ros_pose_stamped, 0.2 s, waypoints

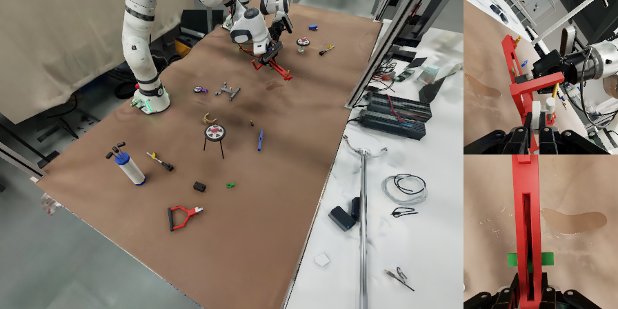R 481 3 120, 25 42 -87, -45 -75 -49, 27. L 418 130 160, 20 -97 -13, -53 -22 82, 11. Camera 855 -1124 852, -29 49 -82, 87 49 -2
right_pose: {position: {x: 0.4813, y: 0.0034, z: 0.1199}, orientation: {x: -0.933, y: 0.257, z: -0.066, w: 0.244}}
right_gripper: {position: 0.0273}
left_pose: {position: {x: 0.4182, y: 0.1304, z: 0.1601}, orientation: {x: 0.738, y: -0.147, z: 0.259, w: 0.606}}
left_gripper: {position: 0.0106}

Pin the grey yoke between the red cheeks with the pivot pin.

right_pose: {position: {x: 0.4818, y: 0.0034, z: 0.1193}, orientation: {x: -0.933, y: 0.254, z: -0.067, w: 0.244}}
right_gripper: {position: 0.0004}
left_pose: {position: {x: 0.4205, y: 0.1519, z: 0.1684}, orientation: {x: 0.738, y: -0.147, z: 0.259, w: 0.606}}
left_gripper: {position: 0.0000}
